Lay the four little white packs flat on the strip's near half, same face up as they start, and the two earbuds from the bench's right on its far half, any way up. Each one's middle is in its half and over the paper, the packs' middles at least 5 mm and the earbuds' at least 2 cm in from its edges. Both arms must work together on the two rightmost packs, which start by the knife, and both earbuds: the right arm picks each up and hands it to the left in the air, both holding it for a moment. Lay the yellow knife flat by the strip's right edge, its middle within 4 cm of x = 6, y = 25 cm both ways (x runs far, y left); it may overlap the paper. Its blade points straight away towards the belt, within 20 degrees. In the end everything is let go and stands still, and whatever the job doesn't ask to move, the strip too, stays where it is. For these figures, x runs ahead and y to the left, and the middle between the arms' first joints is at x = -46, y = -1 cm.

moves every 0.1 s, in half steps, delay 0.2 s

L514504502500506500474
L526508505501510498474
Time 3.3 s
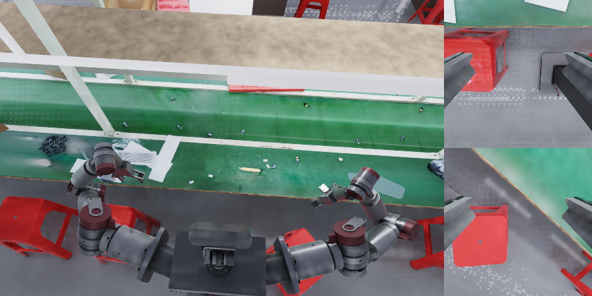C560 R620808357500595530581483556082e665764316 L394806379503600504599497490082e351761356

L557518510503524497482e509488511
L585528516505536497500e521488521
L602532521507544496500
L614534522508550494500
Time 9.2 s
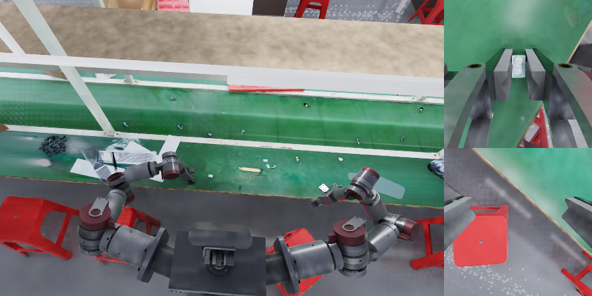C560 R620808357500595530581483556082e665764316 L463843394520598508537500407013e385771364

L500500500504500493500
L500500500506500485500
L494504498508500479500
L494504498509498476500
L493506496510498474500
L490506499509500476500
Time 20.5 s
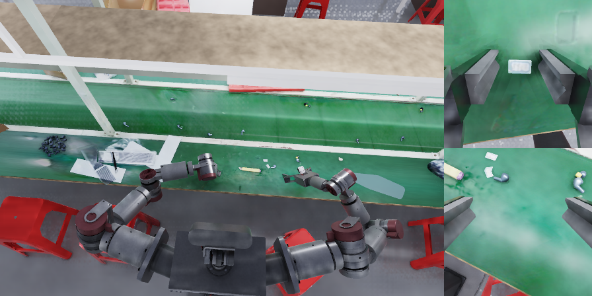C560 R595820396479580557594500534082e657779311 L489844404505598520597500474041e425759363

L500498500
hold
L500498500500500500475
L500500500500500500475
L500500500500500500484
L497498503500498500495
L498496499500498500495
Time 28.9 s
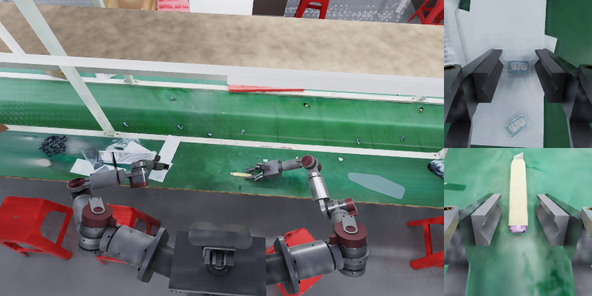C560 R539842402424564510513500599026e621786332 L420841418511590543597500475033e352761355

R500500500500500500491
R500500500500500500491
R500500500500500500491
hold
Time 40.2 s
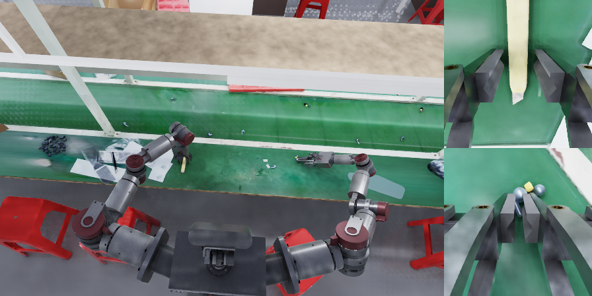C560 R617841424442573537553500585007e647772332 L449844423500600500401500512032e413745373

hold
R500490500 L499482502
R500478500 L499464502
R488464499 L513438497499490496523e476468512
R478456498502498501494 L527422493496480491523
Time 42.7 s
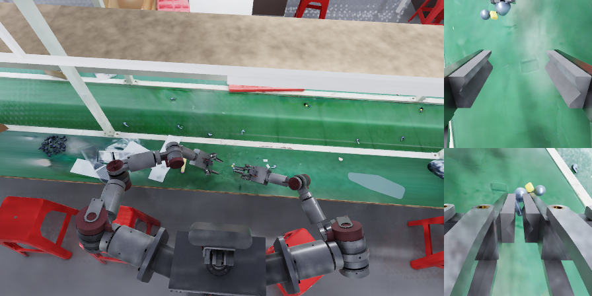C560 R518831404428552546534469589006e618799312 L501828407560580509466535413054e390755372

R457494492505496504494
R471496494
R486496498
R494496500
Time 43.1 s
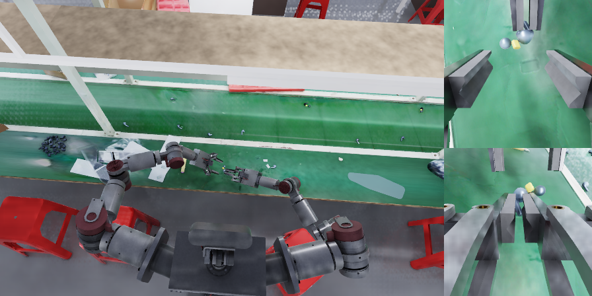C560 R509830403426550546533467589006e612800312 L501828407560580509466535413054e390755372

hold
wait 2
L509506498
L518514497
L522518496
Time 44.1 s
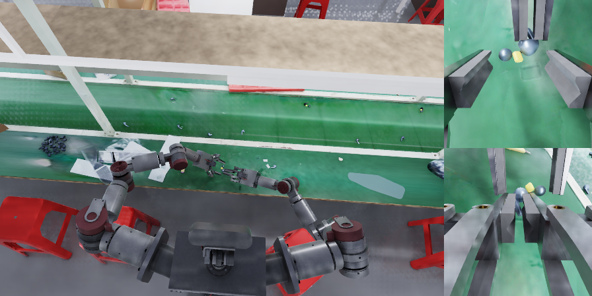C560 R508830403426550546533467588006e611800312 L505832407560580509467534412054e394757372

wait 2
L502496499
L504492499
L504494499500500500473
L502498499498500499473
L500500500500500500483
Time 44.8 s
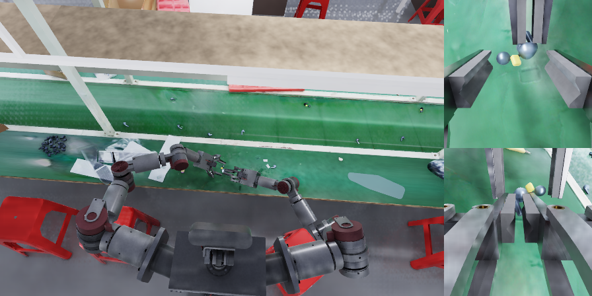C560 R508830403426550546533467588006e611800312 L505832406560580509467534412049e395757371

L500500500500500500493
L500500500500500500493
L500500500500500500493
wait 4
R501502498500500500514
R500500500500500500513
R500500500500500500510
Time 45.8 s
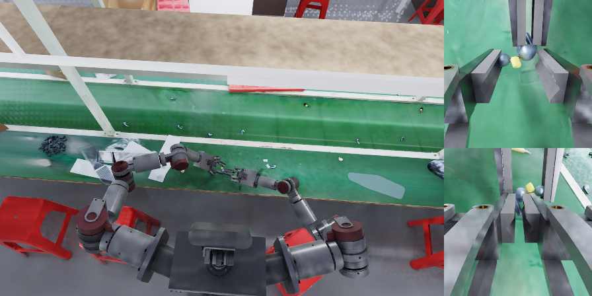C560 R508830403426550546533467588008e611800312 L506832406560580508466534412035e395757371

L500500500500500500504
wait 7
R512492493 L487500509
R525484486 L472500519
R547484488498500499522 L450500531498494501500
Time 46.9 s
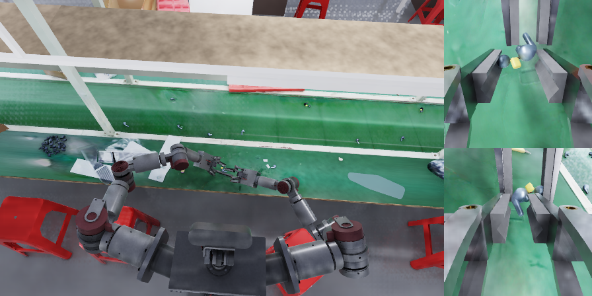C560 R508829402426549546533466588017e613800311 L505832407560580508466534413034e394757372

R568486494496502501522 L435500540497488503500
R597496511488504505514 L412500554496476507500
R616504524484506506500 L395500564493466510500
R630506533482508505500 L384498571494464513500
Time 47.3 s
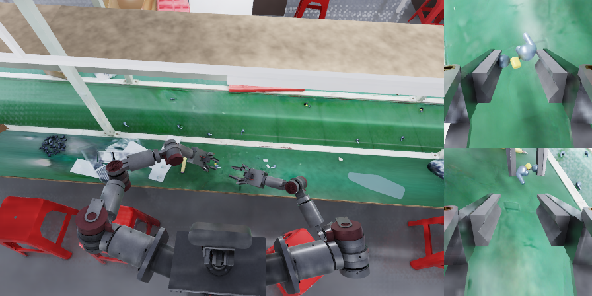C560 R518826401426549545533470589038e619799310 L494832414557581511472532410034e388756372

R629506530481506507500 L382500571492462512500
R627506530481506507500 L384498571492462512500
R626504531481506507500 L387496570494464513500
R626508531484506506500 L384496571494464513500
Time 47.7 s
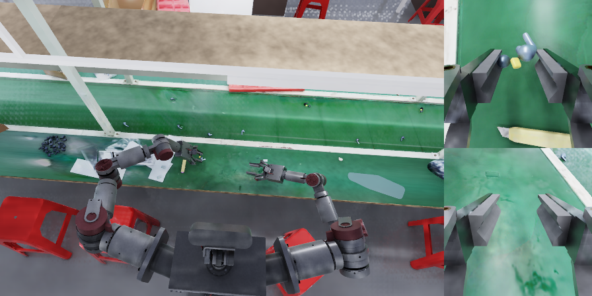C560 R547828406424552540539486591038e633794312 L468833429544587520498523403034e379752372

R624512533486506506500 L385496569493462510500e491490502
R603518527488504505500 L392496567493462510500e501492502
R585518524490504506500 L393498563493464510500
R554512515493504504500 L414504553493472509500
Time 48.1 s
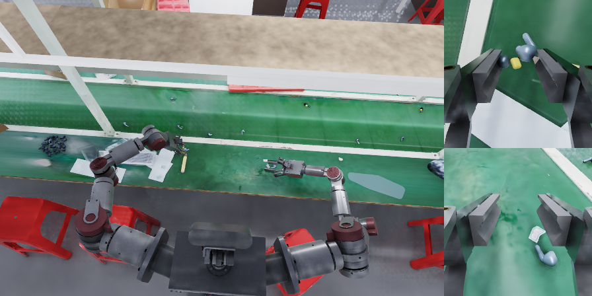C560 R571832412424553537542497591038e640789315 L444832444529592526523520405034e377749372

R531506509 L434510542496478507500
R515504504 L457514527496486505500
R506502502 L472518517497490503500
L485524510499494502500
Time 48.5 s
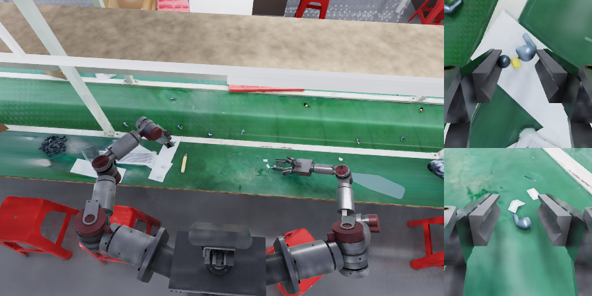C560 R579834414423553536543501590038e641787318 L428834453519594527538518409034e380747373

L490528506500496500500
L495528503
L498526499
L501516498
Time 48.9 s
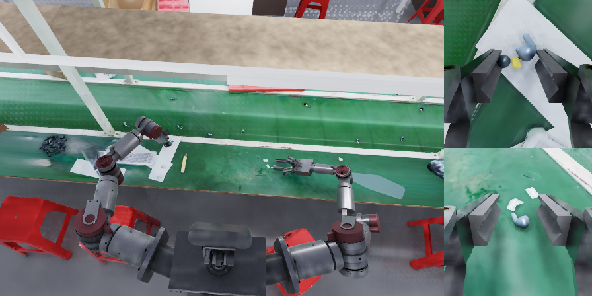C560 R579834414423553536543501590038e641787319 L426838455518594528542518411034e382748374

L501506498
hold
hold
hold
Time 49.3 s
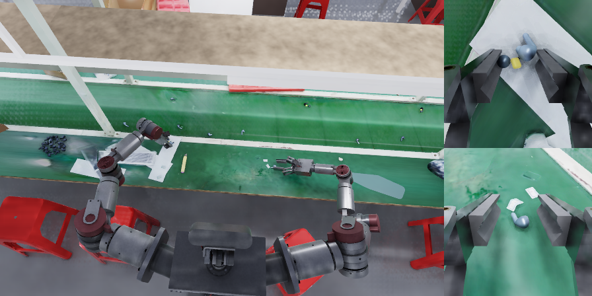C560 R579834414423553536543501590038e641786319 L426840455518595527542518411034e383749373

R496508505500496500495 L500500500500500500515
R493516510500492500495 L500500500500500500515
R491520510500494500500 L500500500500500500511
R494524507
R498524501
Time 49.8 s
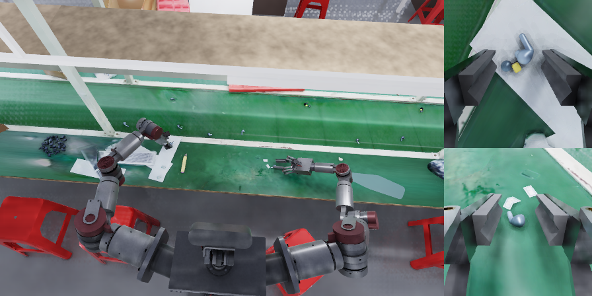C560 R579836416422552534540500592035e639785322 L426840455518595527542518411048e383749373

R498522499
R498512499
hold
hold
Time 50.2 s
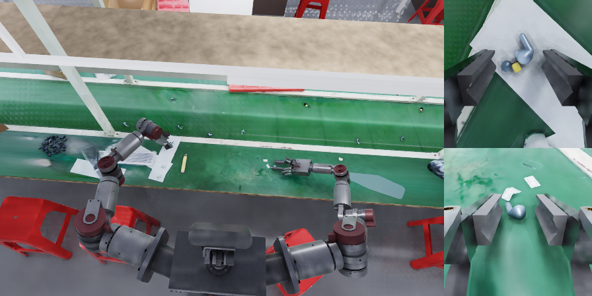C560 R579841416422553534540501592035e638785324 L426840455518595527542518411048e383749373

hold
R498504499
R496506499
R496506499
R497506497
R499504498
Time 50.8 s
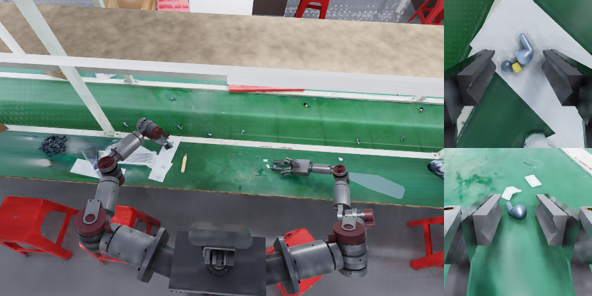C560 R578841416422553534540500592035e637786324 L426840455518595527542518411048e383749373

hold
R500500500500498500475
R500498500500498500475
R500500500498500501484
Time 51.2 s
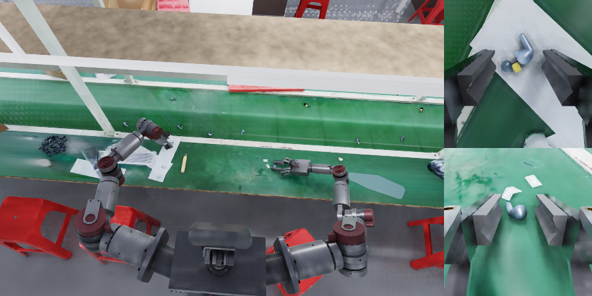C560 R578841416422552534540500592030e637786324 L426840455518595527542518411048e383749373

R500500500500500500493
R500500500500500500493
R501502498500500500493
hold
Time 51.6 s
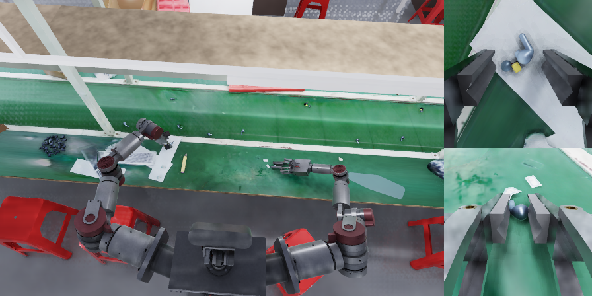C560 R578841416421552533539500592018e637785325 L426840455518595527542518411048e383749373

hold
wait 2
R500482500 L500484500
R498466499 L500468500
R486458498 L508444494500504500500
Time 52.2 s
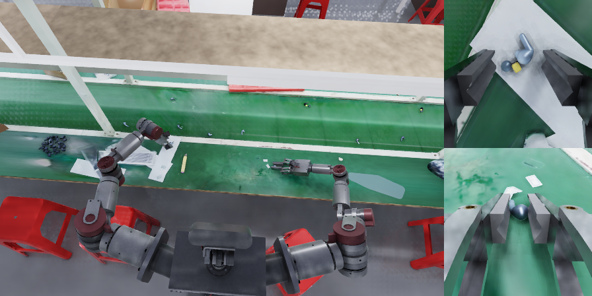C560 R577840416421552533539501592018e637786324 L426840455518595527541518411048e382748374

R473456494505498497490 L515424490502506499500
R433472487512498495490 L549444466506518493470
R398490479514498494490 L578474443507530491470
R375500471514496494490 L586496431507534490481
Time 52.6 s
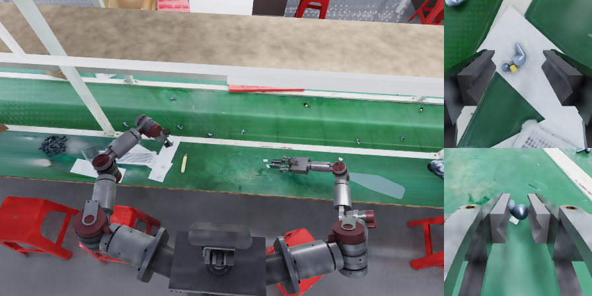C560 R571831416422552535539496592018e637788321 L432827452522594528536519409038e378746373

R367500471516496494490 L593502427507536490500
R363500472518496495490 L595506423507536490500
R364500472518496495490 L596504423508536488500
R363498472519496493490 L597506421508536488500
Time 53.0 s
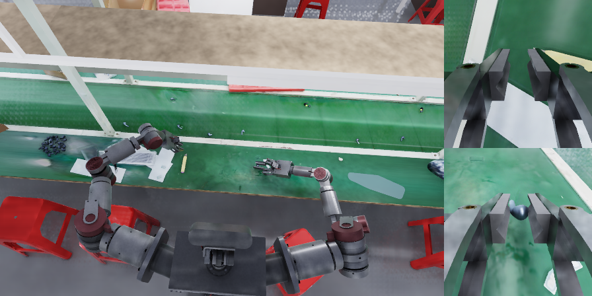C560 R544831411424551540537484591018e629794315 L452827435536590525512522403018e373749371

R364496472517496492490 L596506423507536490500
R380496475514496496490 L599504422507536490500
R396494479514496496490 L601502421508536488500e528534496
R429496486509498496490 L596504425505534489500e533534495
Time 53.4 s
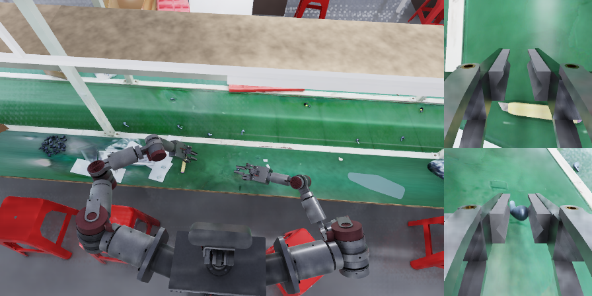C560 R518832405426551544534472590018e618799312 L472828420549585518488528405018e375754370

R453494491506498500490 L592506430505530491500
R478498496 L577508447504522493500
R492498498 L566510458502516494500
L546510476501508498500
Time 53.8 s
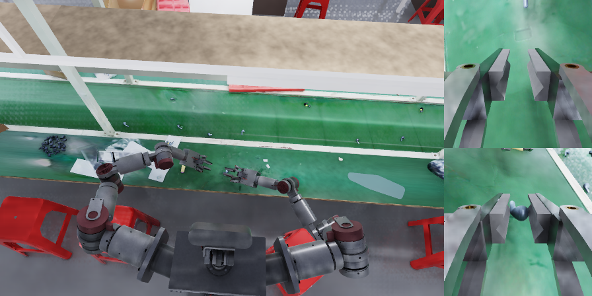C560 R507831403426549546533467588018e611800312 L491828406558580510469534411018e381759370

L532510488
L516506494
L505500497
hold
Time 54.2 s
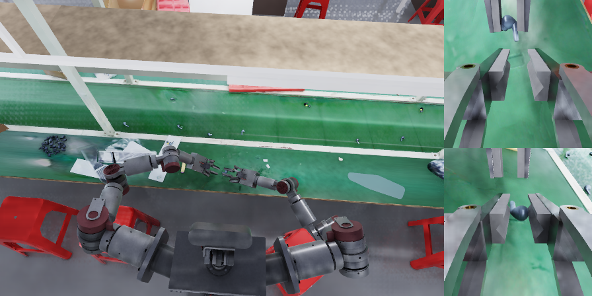C560 R507831403426549546533467588018e611800312 L498830402559580508466534412018e386760370

hold
L510508501
L522516502
L527518501
L527518501
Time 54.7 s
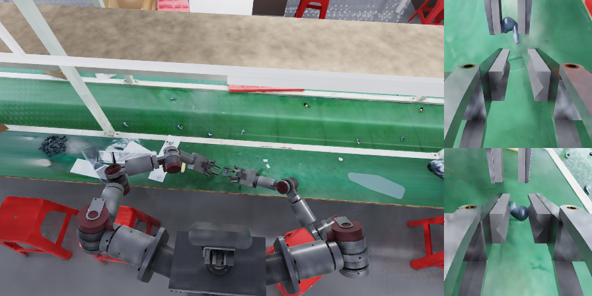C560 R507831403426549546533467588018e611800312 L500832403559580508467534412018e388761370

L521518500
L517516499
L509508498
hold
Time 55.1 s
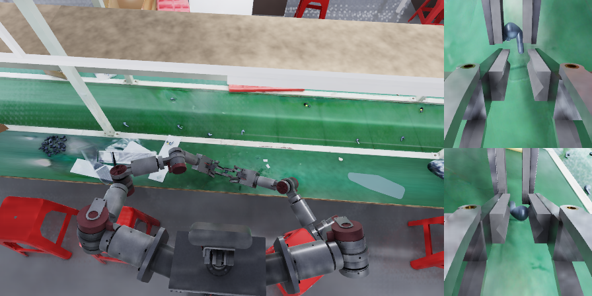C560 R507831403426549546533467588018e611800312 L504835404559580509467534412018e393762369

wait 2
L502498499
L505496497
L502498499500500500482
L502500499500500500482
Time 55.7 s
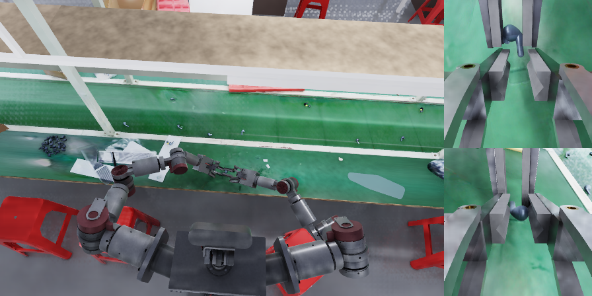C560 R507831403426549546533467588018e611800312 L505835403560580508466534412018e394762369

L500500500500500500492
hold
hold
hold
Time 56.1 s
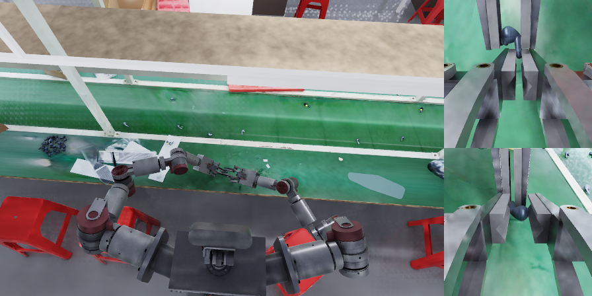C560 R507831403426549546533467588018e611800312 L505835403559580508466534412005e394762369

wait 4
R500500500500500500516
R500500500500500500516
R500500500500500500513
hold
hold
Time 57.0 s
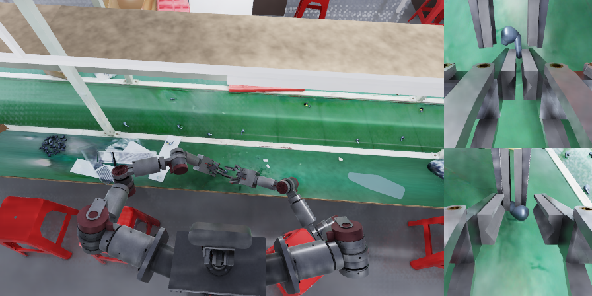C560 R507831403426549546533467588032e611800312 L505835403559580508466534412005e394762369

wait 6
R515492492 L487500509
R528482483 L472500517
R553486490494510500494 L450500530501496504496
R576492503489522501494 L434498535500494508496
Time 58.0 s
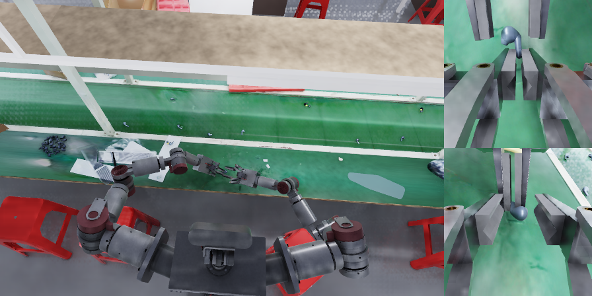C560 R509829401426549546532466588032e613800310 L503835404560580508466535413005e392761369

R607502520483536501495 L408496545501492519496
R626512531476548504500 L387494553503488528496
R631516537474552503500 L382490558506488531496
R631516535474552503500 L382490558506488531496
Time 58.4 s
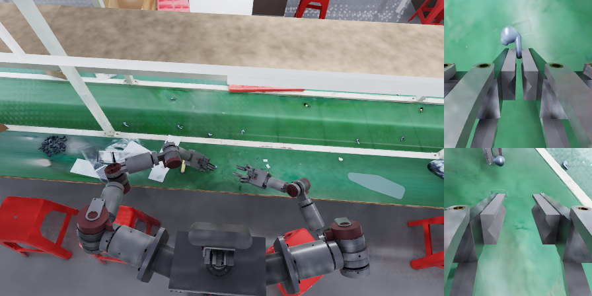C560 R526827404435553555552478583027e618801306 L487836411550586511467531411005e387758371

R631518535474550503500 L380490558506488531496
R628522534477548502500 L380490558506488531496
R606524530483538501500 L379490559504488530496
R585524524487526503500e518494511 L380490556504488530496
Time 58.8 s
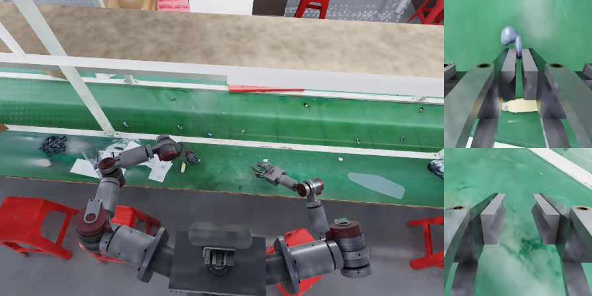C560 R554831412457564564580495560027e619801303 L462835422528594517468526409005e384751373

R558520516489518501500e518494511 L383490554504486530496
R538516513494510498500 L385490553504488530496
R515506506 L406498544503490526496
R504502501 L428506536503492519496e515506500
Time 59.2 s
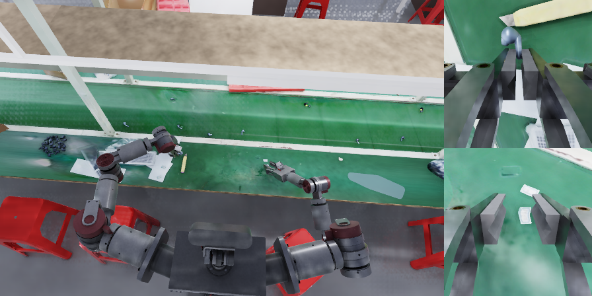C560 R570836416468569564590500545027e621800304 L437833434505598522471522407005e384746375

L450514523503496513496e511512499
L470518512502496507496
L479524507
L486530506499498504496
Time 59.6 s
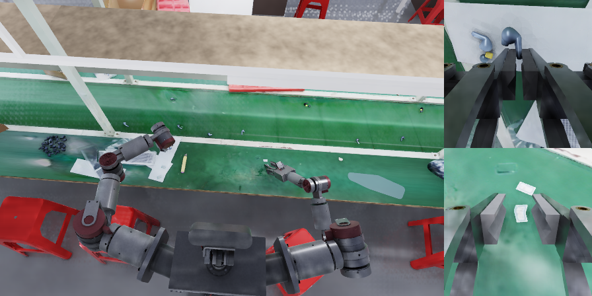C560 R570837416468570564590501544027e621800304 L422835442490597524473521406005e387745375

L493530502
L501526498
L501514498
L501506498
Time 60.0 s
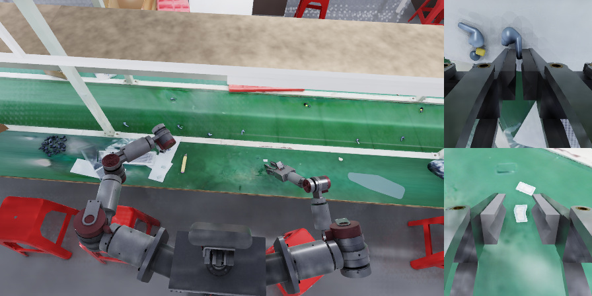C560 R570837416468570564590501544027e621800304 L420840442488596524474520406005e388747375

L500500500
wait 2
R501502504500504500500 L500500500500500500515
R502506509500508500500 L500500500500500500515
R498512506 L500500500500500500512
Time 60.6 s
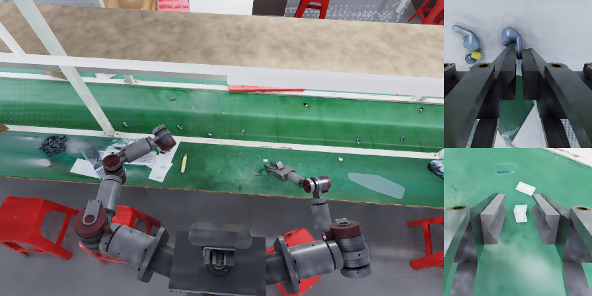C560 R571837416470570565591500542027e620800304 L420841442488597523474520406007e388748374

R498514501
R500510500
hold
hold
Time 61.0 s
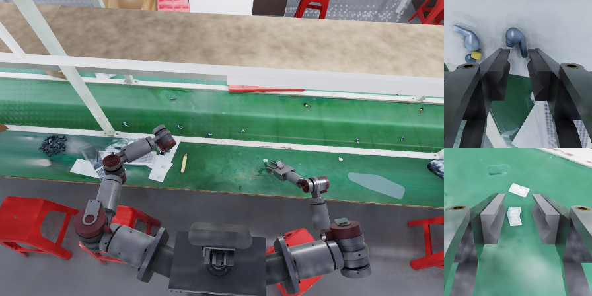C560 R572839418471569566592501539027e619801304 L420841442488597523474520406018e388748374

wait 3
R498502499
R499504498
R499506498
R497508497
R497508497
